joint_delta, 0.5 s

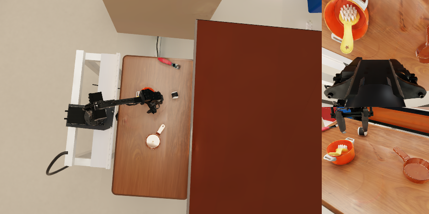R joints 16 13 11 -5 90 -20, 258 61 124, -33 -20 -92, 57 -82 -3, 45. Camera 328 -37 1300, 0 8 -100, 100 6 0

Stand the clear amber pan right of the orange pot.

R375504486472426330501
